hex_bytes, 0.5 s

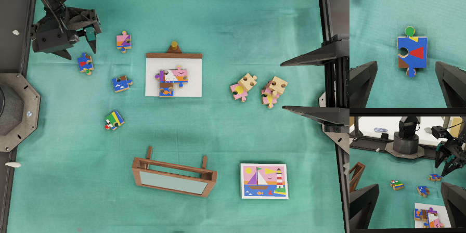R 186 395 128, -100 5 -1, -2 -16 99, 65. L -243 613 286, 11 94 -33, -96 2 -26, 60. Camera 664, 0 98 19, 100 0 0

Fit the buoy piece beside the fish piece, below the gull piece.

8008008008008008000008057FD80080B80080A12A
